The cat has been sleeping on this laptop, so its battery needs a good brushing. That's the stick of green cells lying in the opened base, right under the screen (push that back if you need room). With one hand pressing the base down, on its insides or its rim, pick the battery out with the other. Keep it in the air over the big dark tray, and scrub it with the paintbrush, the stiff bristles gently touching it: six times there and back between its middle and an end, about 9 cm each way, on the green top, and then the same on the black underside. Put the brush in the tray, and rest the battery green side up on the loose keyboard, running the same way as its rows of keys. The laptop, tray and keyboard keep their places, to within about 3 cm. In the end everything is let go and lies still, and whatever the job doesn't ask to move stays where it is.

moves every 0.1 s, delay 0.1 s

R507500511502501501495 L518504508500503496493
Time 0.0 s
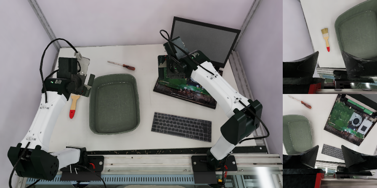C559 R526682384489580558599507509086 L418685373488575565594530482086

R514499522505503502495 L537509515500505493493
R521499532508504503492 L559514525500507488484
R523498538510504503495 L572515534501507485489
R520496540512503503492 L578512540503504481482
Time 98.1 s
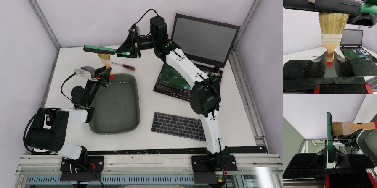C559 R467649391401505488505600495018 L446678399535472589591490461024

L444505509498486500490
L484505502498497500490
L515505498498505500490
L547505491498514500490
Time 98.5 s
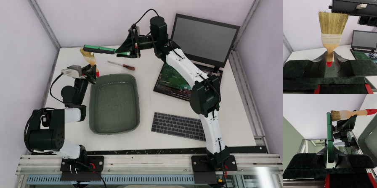C559 R467649391401504488505600496018 L434678401524471593595490472024

L570505486498520500490
L570505483498521501490
L558505483498518501490
L518505494498507501490
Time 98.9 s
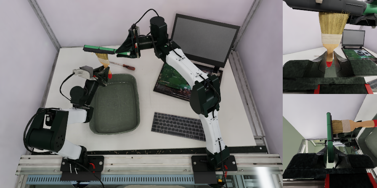C559 R467649391401504488505600496018 L454678397542471586588490454024

L489505503498498501490
L456505511498489500490
L433505516497483500490
L431505514497482500490
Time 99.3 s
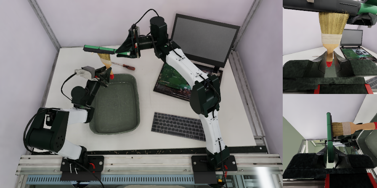C559 R467649391401505488505600496018 L446678399536472589591490460024

L443505509497485500490
L484504502498497500490
L514504498498505500490
L547504491498514500490
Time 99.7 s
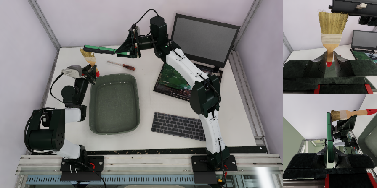C559 R467649391401505488505600496018 L434679401524472593595490472024

L570504485498521500490
L570504483498521500490
L557504483498518501490
L519505494498507501490
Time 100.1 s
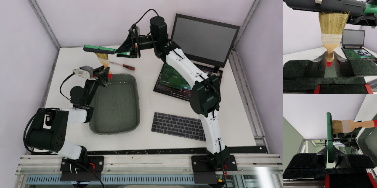C559 R467649391401505488505600496018 L454678397542471586588490454024

L490505503498499501490
L458505511497490500490
L435506516497483500490
L435506514497483500490
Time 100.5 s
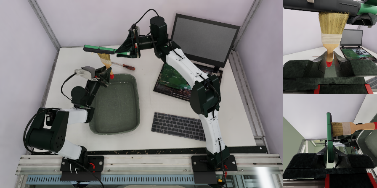C559 R467649391401504488505600496018 L447678399536471589591490460024

L446505509497486500490
L471505504498493500490
L486505501498498500490
L496505500
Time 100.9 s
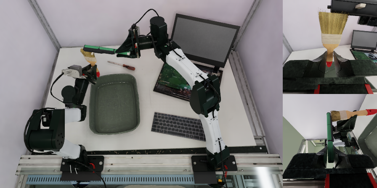C559 R467649391401504488505600496018 L434678401524472593595490472024

L497505500
L497505500
L497505500
L498505500
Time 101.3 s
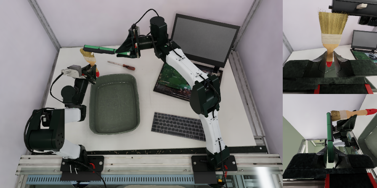C559 R467649391401504488505600496018 L433678401524472593596490473024

L500505500
L502504500
L502504500
L502504500
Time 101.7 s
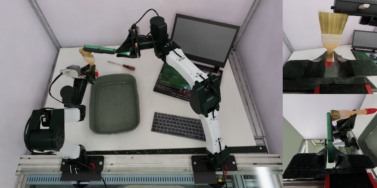C559 R467649391401504488505600496018 L432679401524472593596491472024

L502504500
L501504500
L501504500
L501504500
L500504500
L500503500
L500503500
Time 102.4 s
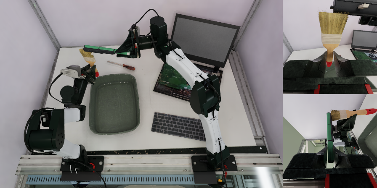C559 R467649391401505488505600496018 L433679401525472593595490472024

L500502500
hold
hold
hold
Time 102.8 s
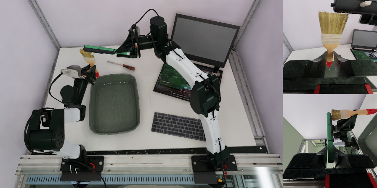C559 R467649391401505488505600496018 L433679401525473593595490472024

hold
L499496501
L498492503502499500490
L511492501502503500490
L525490499503506500490
L550490493503513500490
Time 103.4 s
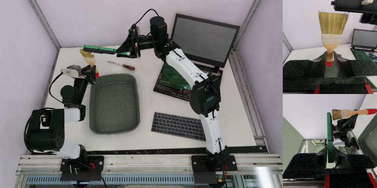C559 R467649391401505488505600496018 L433680401525474593595489471024

L571490487503519500490
L567491485503518500490
L554490486503515500490
L516491497503504499490
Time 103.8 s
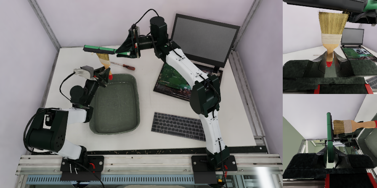C559 R467649391401505488505600496018 L453680397542474587588490454024

L487491506503496499490
L454491514503487499490
L431491519503480499490
L432491516503480500490
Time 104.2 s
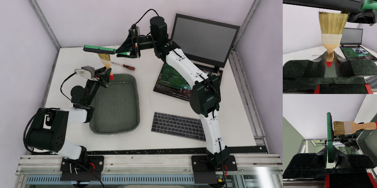C559 R467649391401505488505600496018 L449680398539474588590490457024

L444491511503484500490
L483491504503495500490
L512490500503503500490
L547490493503512500490
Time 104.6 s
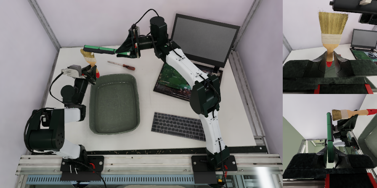C559 R467649391401505488505600496018 L434680401526474593595489471024

L570490488503519500490
L569490485503519500490
L555490486503515500490
L517491497503504500490
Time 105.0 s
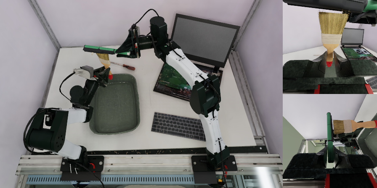C559 R467649391401505488505600496018 L455680397544474586587490452024

L487491506503496499490
L454491514503486499490
L431491519503480499490
L432491516503480499490
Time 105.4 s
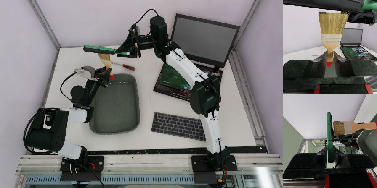C559 R467649391401505488505600496018 L449680398540474588590490457024

L443491511503484500490
L483491504503495500490
L512491500503503500490
L547490493503512500490
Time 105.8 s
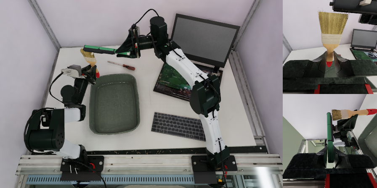C559 R467649391401505488505600496018 L434680401526474593595490471024

L570490488503518500490
L569490485503518500490
L555490486503515500490
L515491497503504500490
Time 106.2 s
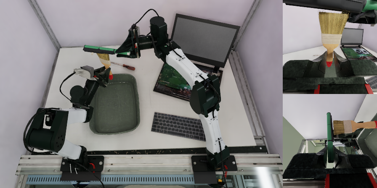C559 R467649391401505488505600496018 L455680396545474585587490451024

L486491507503495499490
L454491514503486499490
L431491519503480499490
L431491516503480500490
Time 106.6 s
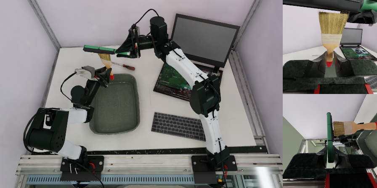C559 R467649391401505488505600496018 L446680399537474589591490459024

L442491511503484500490
L483491504503495500490
L513490500503503500490
L548490493503512500490
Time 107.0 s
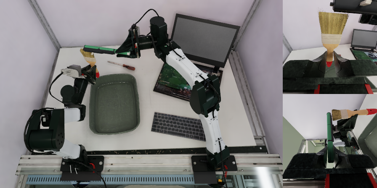C559 R467649391401505488505600496018 L434680401526474593595490471024

L570490488503519500490
L569490485503518500490
L555490486503515500490
L516490497503504499490
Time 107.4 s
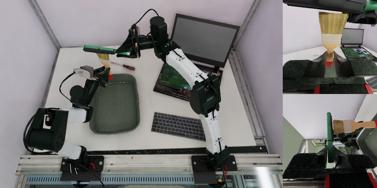C559 R467649391401505488505600496018 L453679397543473586588490453024

L486491506503496499490
L453491515503486499490
L431491519503480499490
L432491516503480500490
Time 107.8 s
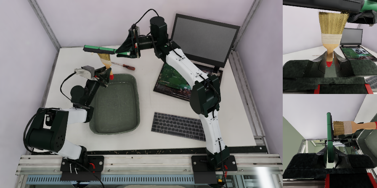C559 R467649391401505488505600496018 L446679399537474589591490460024

L443491511503484500490
L483491504503495500490
L512490500503503500490
L548490493503512500490
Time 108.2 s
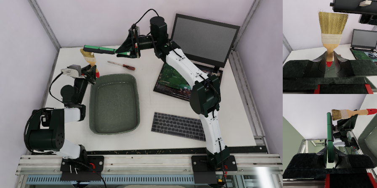C559 R467649391401505488505600496018 L434680402526474593595490471024

L570490488503519500490
L569490485503518500490
L555490486503515500490
L516491497503504500490
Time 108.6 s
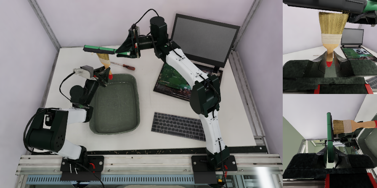C559 R467649391401505488505600496018 L455679397545473585587490452024

L486491506503496500490
L454491514503486499490
L431491519503480499490
L432491516503480500490
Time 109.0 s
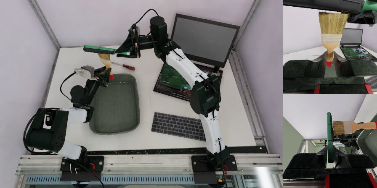C559 R467649391401505488505600496018 L446679399537473589591490459024

L443491511503484500490
L483491504503495500490
L513491500503503500490
L547490493503512500490
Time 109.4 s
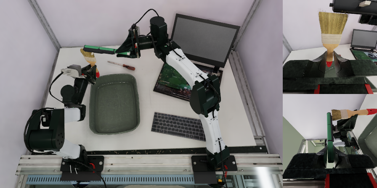C559 R467649391401505488505600496018 L434679402526473593595490471024

L570490488503519500490
L569490485503518500490
L555490486503515500490
L517491497503504500490
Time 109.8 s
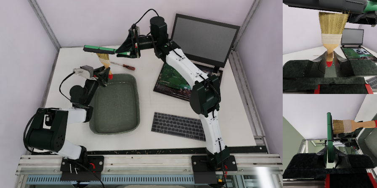C559 R467649391401505488505600496018 L455679397545473585587490451024

L487491506503496500490
L455491514503487499490
L433491519503481499490
L434491516503481500490
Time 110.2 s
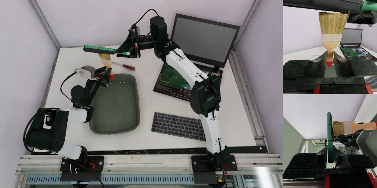C559 R467649391401505488505600496018 L446679399537473589591490459024

L446491511503484500490
L471491506503491500490
L486491503503496500490
L495491502503498500490
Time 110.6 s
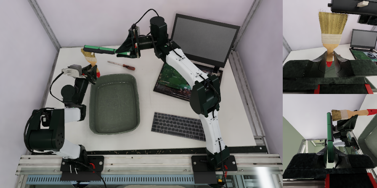C559 R467649391401505488505600496018 L434679402526473593595490471024

L497491502503499500490
L497491502503498500490
L497491502503498500490
L497492502
L497493501
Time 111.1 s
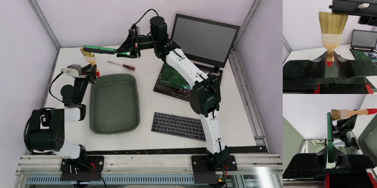C559 R467649391401504488505600496018 L434679402526473593595490471024

L497494501
L498495501
L498495501
L498496500
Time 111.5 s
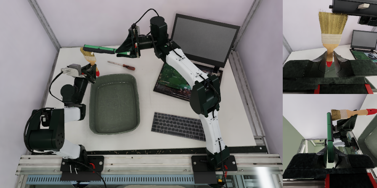C559 R467649391401504488504600497018 L433678402525472593595490471024

L498496500
L499496500
L499497500
L499497500
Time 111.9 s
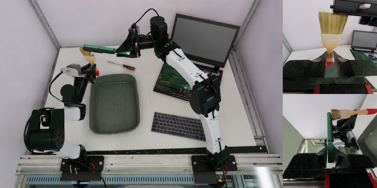C559 R467649391401504488504600497018 L433678402525472593595490472024

L500497500
L500497500
L500497500
R500502501 L500497500
R500502500 L500497499
R500502500 L500498500
R499503501 L500498499
R500503501 L500498499
R499503501 L500498499
R500503501
R499503501
R500502501
R499502500
R500502501
R499503500 L500517500492501500490
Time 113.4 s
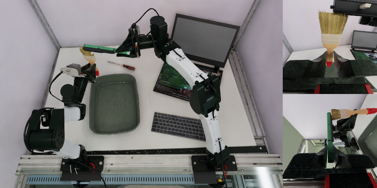C559 R467648391401504488505600497018 L433678402524472593595490472024

R500502501 L500536501484501500490
R510499493506504500490 L501548501479501499490
R521495487514508501490 L501558500475501499490
R531503483522513500490 L501580496465500499490
R538505482528515499490 L500595492457500499490
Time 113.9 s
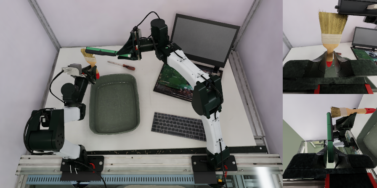C559 R470654389401509494509599496018 L432685403524483596596487474024

R540508486534517497490 L503580482458500500490
R540511491538518496490 L508560473461502501490
R539514493540517494490 L511543467464503502490
R539516494540516492490 L515537465465504503490
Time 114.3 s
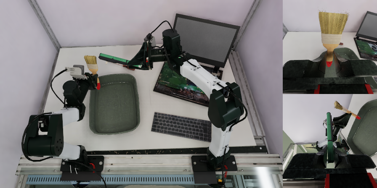C559 R480660383402517509518598511018 L431696400521507598596481481024

R539516495540514489490 L517552463459505504490
R540516495540513487490 L519569458453506505490
R537517496536511486490 L518572453449506506490
R535520497532510484490 L517566448450507507490
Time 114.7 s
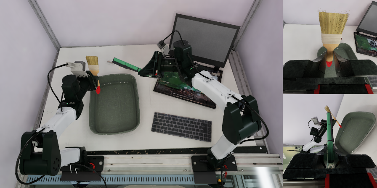C559 R493670378408526529535586536018 L434698394521531592597479485024

R524513501524507489490 L516555444450508509490
R514506505518504493490 L515550441451508510490
R507499507513502498490 L515548437448509512490
R504495507511501500490 L514550435445510514490
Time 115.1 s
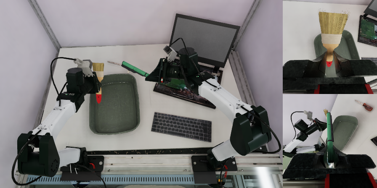C559 R499675377413532537547576545018 L438700387521558578598482487024

R503493505509500502490 L516552443445512516490
R502493504508500502490 L519549451448514517490
R501492504508500503490 L526549471458514514490
R499488503508500503490 L531550487467514511490
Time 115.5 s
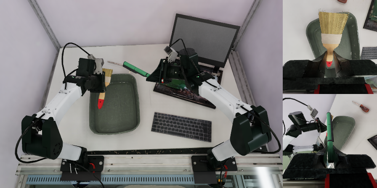C559 R500676377413532538548575546018 L446707384518584552598490482024

R498486503507499503490 L524556487475511508490
R498487503506500503490 L516560483479508506490
R499492502504500502490 L505561472481506505490
R499496501 L500561467481504505490
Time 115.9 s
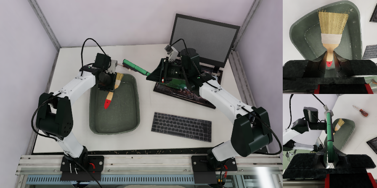C559 R500673378412527540546573551018 L453718388518590541597492476024

L497559464482504504490
R500502500 L497554463482504504490
R500503499 L497546463483504503490
R500503499 L497541462482503503490
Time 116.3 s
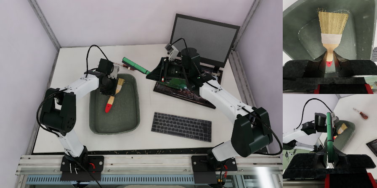C559 R499672378412526540546572552018 L452728386516592537597493476024

R500503499 L497536462482503503490
R500503499 L497532462482503503490
R500503499 L497528462483503503490
R500503499 L497526463484503503490
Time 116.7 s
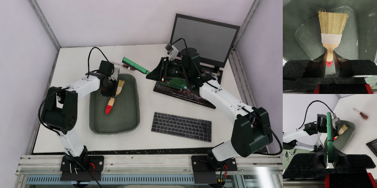C559 R499672378412526540546572552018 L452730386516592536597493476024

R500503499 L497527463484503503490
R500502499 L498526462483503503490
L497523466484503503490
L497516472487502502490
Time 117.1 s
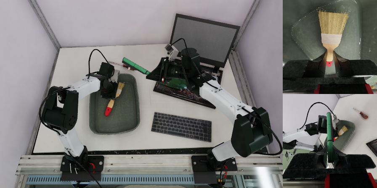C559 R499673378412526540546572552018 L451733383514594532597494476024

L499508479491502501490
L500504484494501500490
L500501491496501500490
L501500493497501500490
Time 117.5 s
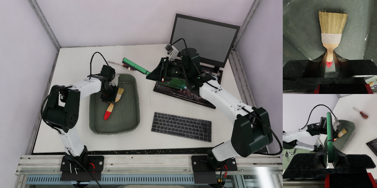C559 R500673378412527540546573551018 L450736378513596525597494475024

L501500493497501500490
L501500494
L501500494
L501500495
L501500496
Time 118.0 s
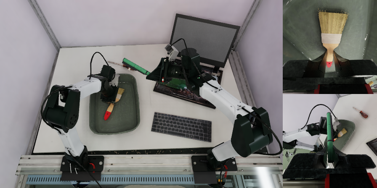C559 R500673378412527540546573551018 L451736377513596524596493475024

hold
hold
L498500502
L498500502
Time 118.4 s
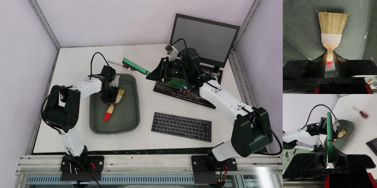C559 R500673378412527540546573551018 L451736376514597522596492474024

L499500502
L499500502
L498500502
L498500502
L499500502
hold
L499500502501499500526
L499500502501499500526
L499500502501499500524
L501500505
L501499506
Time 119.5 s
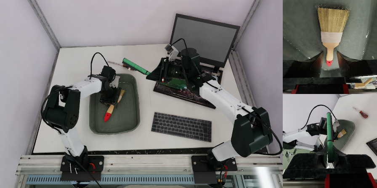C559 R500673378412527540546573551018 L451736375513597520596492474048

L501499506
L501499506
L502499506
L502499505
L498482495504514499500
L494465485506529498500
L490444477511541498500
L488427472515547497500
